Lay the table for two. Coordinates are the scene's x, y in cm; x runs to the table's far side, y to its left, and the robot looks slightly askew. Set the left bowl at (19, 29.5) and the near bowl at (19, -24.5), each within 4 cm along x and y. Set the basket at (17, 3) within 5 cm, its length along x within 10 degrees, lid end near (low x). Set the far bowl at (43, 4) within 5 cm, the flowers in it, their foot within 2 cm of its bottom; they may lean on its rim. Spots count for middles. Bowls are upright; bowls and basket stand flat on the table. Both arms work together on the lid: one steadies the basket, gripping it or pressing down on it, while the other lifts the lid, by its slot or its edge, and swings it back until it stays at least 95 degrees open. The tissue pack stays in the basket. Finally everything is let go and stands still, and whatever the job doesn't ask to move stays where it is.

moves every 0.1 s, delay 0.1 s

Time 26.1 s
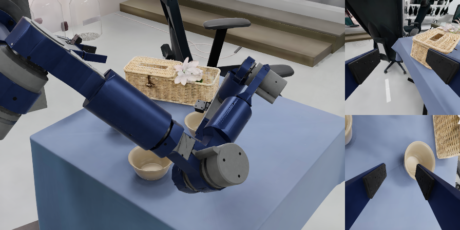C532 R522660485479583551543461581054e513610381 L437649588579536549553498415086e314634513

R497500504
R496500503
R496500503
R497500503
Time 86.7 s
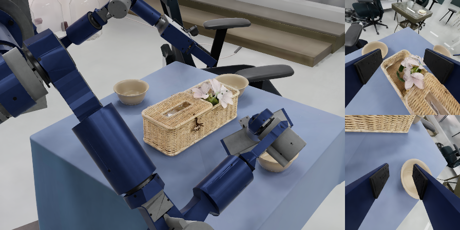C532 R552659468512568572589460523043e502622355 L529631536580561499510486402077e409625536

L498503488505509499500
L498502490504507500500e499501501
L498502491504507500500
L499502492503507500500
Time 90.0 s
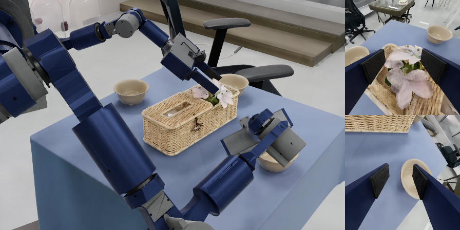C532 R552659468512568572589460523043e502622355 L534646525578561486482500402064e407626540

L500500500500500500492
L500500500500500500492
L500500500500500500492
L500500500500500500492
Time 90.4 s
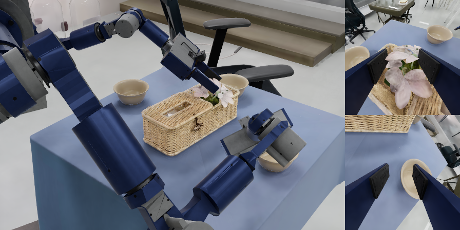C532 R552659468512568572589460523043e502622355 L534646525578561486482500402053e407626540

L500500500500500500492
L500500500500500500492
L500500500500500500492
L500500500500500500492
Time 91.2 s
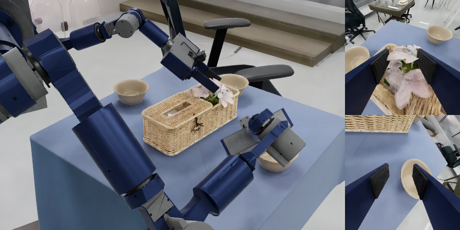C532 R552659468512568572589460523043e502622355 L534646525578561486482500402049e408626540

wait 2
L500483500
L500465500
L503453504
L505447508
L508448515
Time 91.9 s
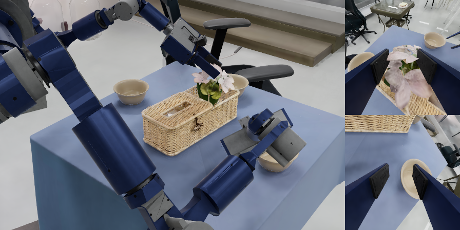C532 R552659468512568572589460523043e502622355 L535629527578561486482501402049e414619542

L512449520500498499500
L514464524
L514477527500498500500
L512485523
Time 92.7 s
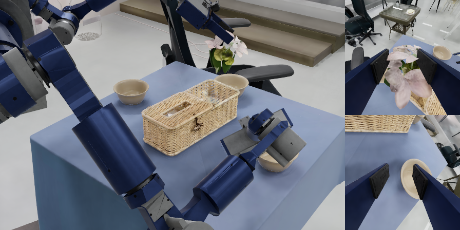C532 R552659468512568572589460523043e502622355 L545617546578561490488500401049e422605550

L511521522500498500500
L509520519500497500500
L509518518500497500500
L511522521
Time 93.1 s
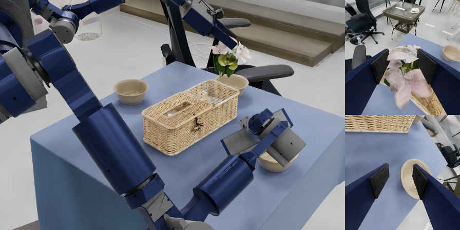C532 R552659468512568572589460523043e502622355 L549625554579561493491500400049e422604552

L509519518500498500500
L508519515
L508523515500498500500
L506520513
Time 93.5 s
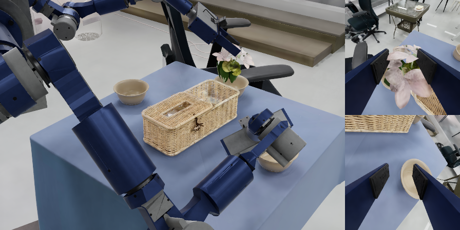C532 R552659468512568572589460523043e502622355 L553635561579561495494500400049e422602553

L504511507
L502510503
L501512501
L500512501
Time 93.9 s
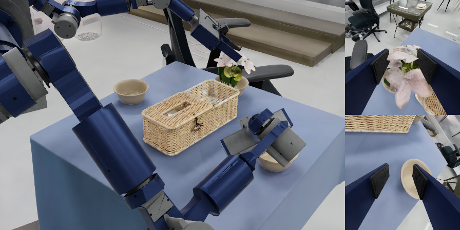C532 R552659468512568572589460523043e502622355 L554640564579561496494500400049e423602553

L500510501
L500508500
L500506500
L500506500
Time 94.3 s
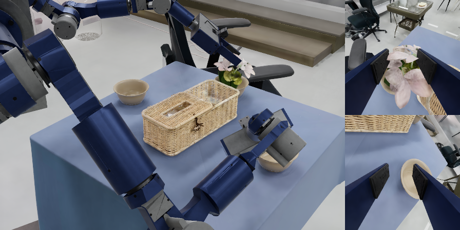C532 R552659468512568572589460523043e502622355 L554643564579561496494500400049e422602553

L500505501
L500505501
L501505500
L501504500
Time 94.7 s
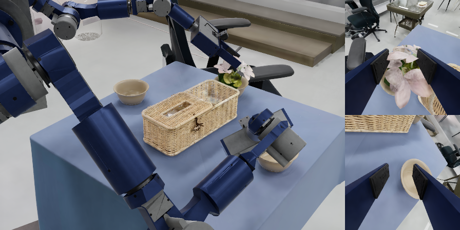C532 R552659468512568572589460523043e502622355 L555645565579561496495500400049e422602553

L500502501500499500530
L499500500500499500530
L500500499500500500511
hold
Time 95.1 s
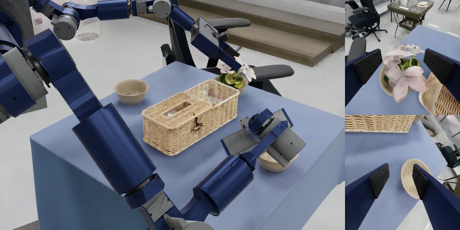C532 R552659468512568572589460523043e502622355 L555646565579561496495500400078e422603553

hold
hold
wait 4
R497496503500501501508 L499498500
R493492505500502502508 L498496500
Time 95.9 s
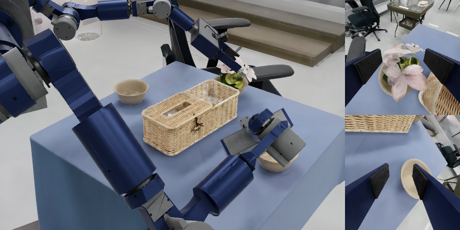C532 R552658468512568572589461522048e502622355 L554646564579561496495500400078e422603553

R492490506500503501500 L497496500
R492490506500504501500 L497497500
R491490506500504502500 L498496501
R491491506501503501500 L498496501
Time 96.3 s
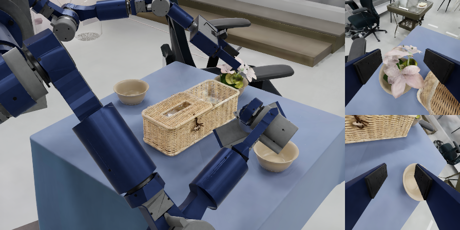C532 R548654471514569571592464517051e502622356 L554643564579561496495500400078e422604553

R492491506501503501511 L498496500
R492491506500504502511 L497495500
R492491506500503502500 L497495500
R492490506500503501500 L497495501
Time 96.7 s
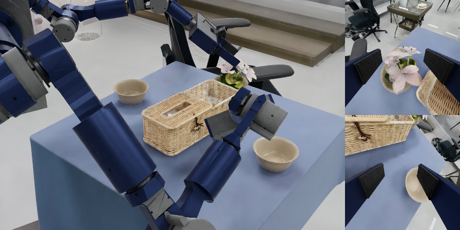C532 R544650473516569571593466512061e502623358 L553641564580561496495500400078e421605553

R492490506500504501500 L497495501
R492491506500504501500 L497495500
R491491506500503501500 L497495500
R492491506500503502500 L497496500
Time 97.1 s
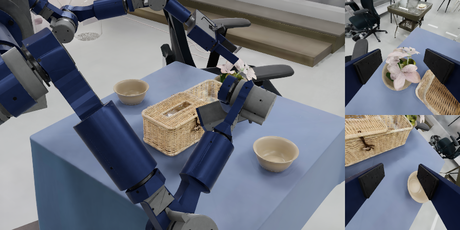C532 R541647475518569570594467507061e502623361 L552639564579561496495500400078e420606554

R483483513500508504508 L489484498500501499495
R474475519501513506508 L482472495500502498495
R479482515501509504505 L484480494500503498492
R491494507500505501500 L489492493499503498492
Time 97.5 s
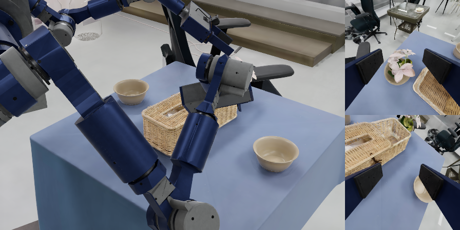C532 R533639481523570568596474495070e502624369 L547631563581559494493500400072e417609555

R494497505500504501500 L490496492499503498492
R496498503 L495498495500502499492
R495499504500504502500 L494501494499503498492
R493500505500507503500 L491501491498505496492
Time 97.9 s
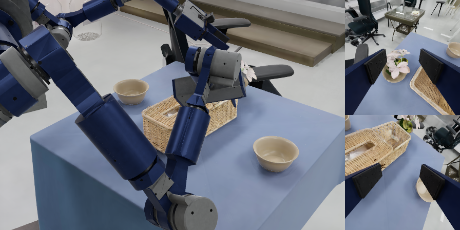C532 R531638482525571566596476489071e501625374 L543629560582556490489499401058e414613555

R490500507501506503500 L489503491498506496492
R493500505501505502500 L492502493499504497492
R493502505500506502500 L493505494499504497492
R491505506500507503500 L492508493499506496492
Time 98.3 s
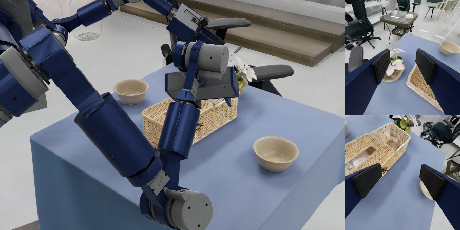C532 R528639485529571563596480478071e498627380 L539630555584551482480498402043e409618557

R490505507500508504500 L491509493498507495492
R494503505500505503500 L495506495498504497492
R494503505501505502500 L495507496498504497492
R492505505501508503500 L493509494499506496492
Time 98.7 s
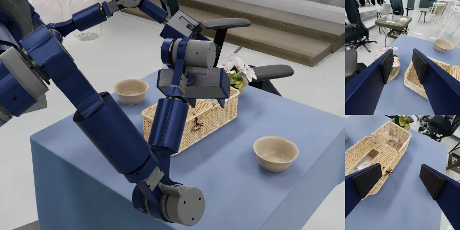C532 R525640487532573561594484470071e495628385 L537633553585546475473498404032e405622559

R490506506500508504500 L492511494498506496492
R494504505500505502500 L495507496498504497492
R493504505500505502500 L495507496499504497492
R492505505500507503500 L494508494499505496492
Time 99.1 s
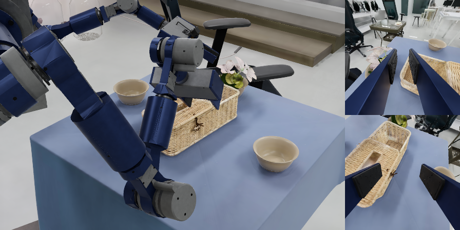C532 R521642489535573558591488460071e490630390 L534636550585540466464498407017e400624560

R492504506500507503500 L493509494498505496493
R493503505500505503500 L494507495498504497500
R494503504501505503500 L495506496499504497500
R494504504501506502500 L495506496499504497500
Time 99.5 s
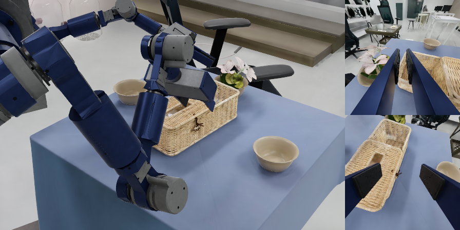C532 R519643491537575555588492453071e487631394 L532639548585535460458498409010e398626562

R494504504500505502500 L496506496499504497500
R495503504500504502500 L496505496499503497500
R495502503500504502500 L496505497498503498500
R496502503500503502500 L497505497499503499500
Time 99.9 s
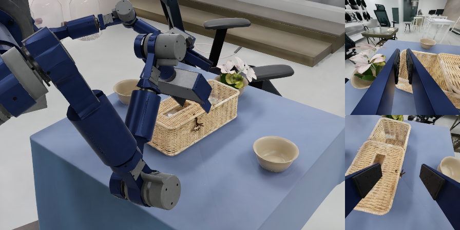C532 R516645493539576552584495445071e483632398 L530642546584530454452499412010e396626562

R496502503500503502500 L498503498499502499500
R496502503500503501500 L498502498499502498500
R496502502500503501500 L497503498499502498500
R497503502500503502500 L497503498500502498500
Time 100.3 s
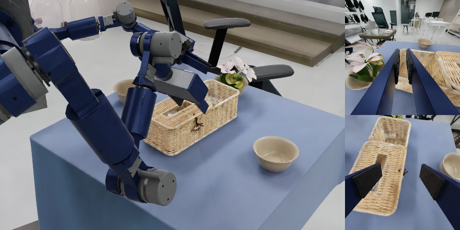C532 R515646494539577551582496442071e481632400 L529643545583528452450499413010e396626562

R497503503500503502500 L498503498500502499500
R496502503500503501500 L498503498499502499500
R496502502500503501500 L498502498499502498500
R497502502500503501500 L497503498
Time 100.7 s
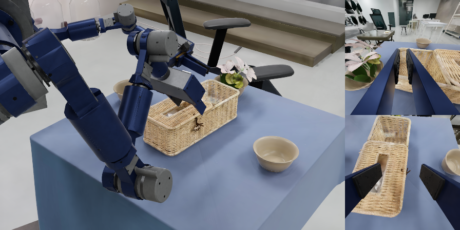C532 R513647495540578549578498438071e479632403 L527645544582526449447500415010e396627562

R497502502500503501500 L497503498499502499500
R496502502500503502500 L498503498500503498500
R496502502500503502500 L498502498
R497501502 L499501498499501499500
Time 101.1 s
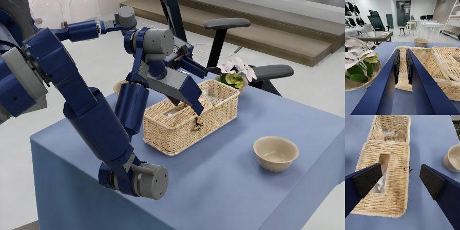C532 R512648496540579547576500434071e477632404 L527645544581524447445501417010e396627562

hold
hold
hold
hold
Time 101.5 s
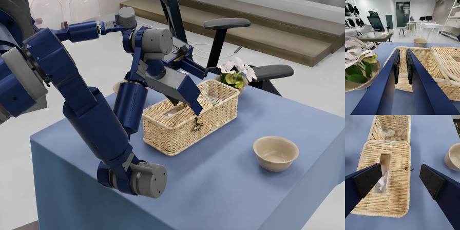C532 R511648496540579547575500434071e476632405 L526646543581524446444500417010e396626562

R503505503501502500500 L501502500
R506509506 L501505500500501500500
R506511507500502500500 L502506501
R506511507 L503505501500501500500
R505510507500501500500 L502505500
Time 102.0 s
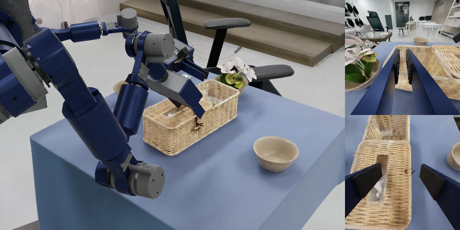C532 R514652499542578546573501432071e475632405 L527649544580524445443500418010e398625562

R505509506500502500500 L502504500500501500500
R504507504 L501503500
R504506504 L501504501
R504507504 L500504500
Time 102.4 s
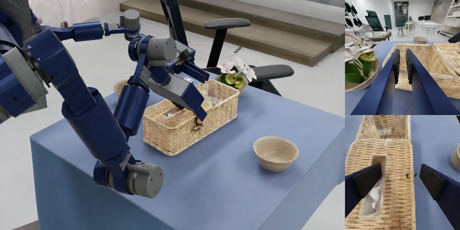C532 R515655501543578545572501431071e475632406 L527650544579524444442500418010e399624562

R503507503 L500503500
R503505503 L500504500
R503505503 L500504500
R503505503 L500503500
